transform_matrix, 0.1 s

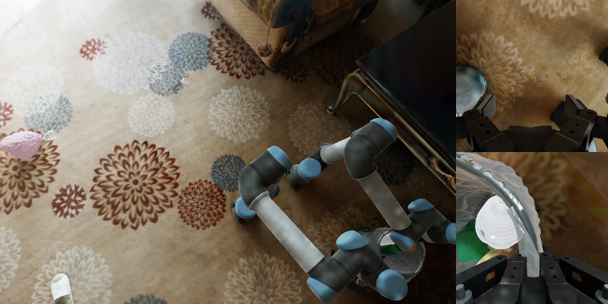R -504 -406 251, -3 4 -100, 54 -84 -5, 6. L -373 -6 467, 6 -8 -99, 84 54 0, 85. Camera -12 331 1455, 26 -15 -96, -50 -87 0
right matrix: 0.843 0.538 -0.026 -0.504 0.539 -0.842 0.041 -0.406 0.001 -0.049 -0.999 0.251; gripper: 0.006
left matrix: -0.535 0.843 0.058 -0.373 0.839 0.538 -0.082 -0.006 -0.100 0.004 -0.995 0.467; gripper: 0.085

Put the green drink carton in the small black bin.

right matrix: 0.842 0.540 -0.022 -0.503 0.540 -0.841 0.039 -0.408 0.003 -0.044 -0.999 0.241; gripper: 0.000
left matrix: -0.535 0.843 0.058 -0.373 0.839 0.538 -0.082 -0.006 -0.101 0.005 -0.995 0.467
